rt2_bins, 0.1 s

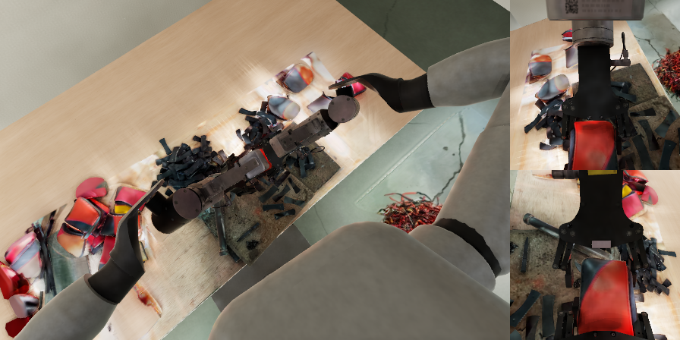R 337 -140 128, 20 78 -59, 97 -7 24, 54. L 335 -98 140, 14 -70 -70, -97 5 -25, 70. Camera 132 19 834, 26 -19 -95, -59 -81 0

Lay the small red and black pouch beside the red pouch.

0 128 121 128 128 128 127 207 127 133 133 128 128 128 0
